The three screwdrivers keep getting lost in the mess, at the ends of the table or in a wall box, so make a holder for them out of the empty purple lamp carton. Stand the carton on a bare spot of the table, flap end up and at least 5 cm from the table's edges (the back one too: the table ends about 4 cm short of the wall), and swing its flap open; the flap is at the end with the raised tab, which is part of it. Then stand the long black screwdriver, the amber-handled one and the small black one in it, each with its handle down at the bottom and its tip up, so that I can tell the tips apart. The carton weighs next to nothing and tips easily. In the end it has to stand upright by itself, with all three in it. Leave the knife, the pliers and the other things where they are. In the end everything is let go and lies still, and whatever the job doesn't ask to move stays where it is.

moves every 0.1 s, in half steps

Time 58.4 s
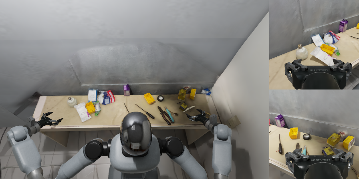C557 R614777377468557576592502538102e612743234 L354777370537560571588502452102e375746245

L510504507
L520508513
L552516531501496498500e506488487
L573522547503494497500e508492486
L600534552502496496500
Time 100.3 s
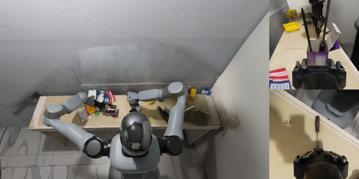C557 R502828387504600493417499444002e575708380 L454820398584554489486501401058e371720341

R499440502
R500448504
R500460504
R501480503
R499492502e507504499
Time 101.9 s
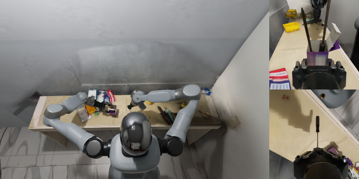C557 R486801394468593518430489430002e595704371 L454820398584554489486501401058e371720341

R436432512535480546499
R437438510534480547499
R439442506531480548499
R439444506531482548499
R440446509534482547499
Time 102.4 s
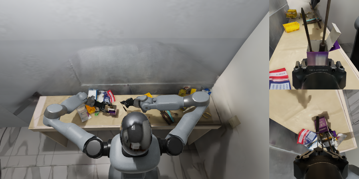C557 R469783399428559536449490415002e609714364 L454820398584554489486501401058e371720341

R441456505532480547499
R445462507530480546499
R451474512526484540499e485534515
R455480513522488534499e470522524
R468492508516490522499
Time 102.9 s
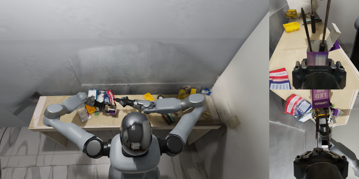C557 R455772401408519533466498406002e608724365 L454820398584554489486501401058e371720341

R480500506510494513499
R491502507504498506499e484494513
R496502500e488486508
hold
hold
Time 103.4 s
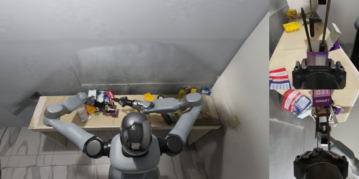C557 R453773401406514532468499405002e605725368 L454820398584554489486501401058e371720341

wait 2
R500506500500500500507
R499512497
R497532497
R497548497e472498519
R498568499e466504522
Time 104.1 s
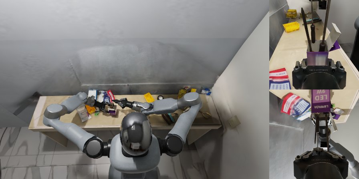C557 R453779401406513532468499405002e603727370 L454820398584554489486501401058e371720341

R502580501
R503588503
R503590503
R502572505e472528514
R503560503e475518513
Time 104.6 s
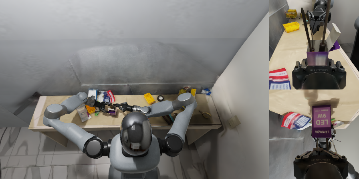C557 R453797401406513532468499405002e597734373 L454820398584554489486501401058e371720341

R501538503
R500524500
R500508500500500500514
R500504500500500500508
hold
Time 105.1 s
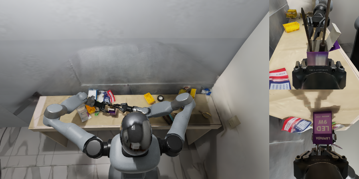C557 R453801402406514532468499405011e595735373 L454820398584554489486501401058e371720341

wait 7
R505498498
R513498495
R533492488 L500500500500500500524
R551486483 L500500500500500500524
R577472474500500500524 L500500500500500500518
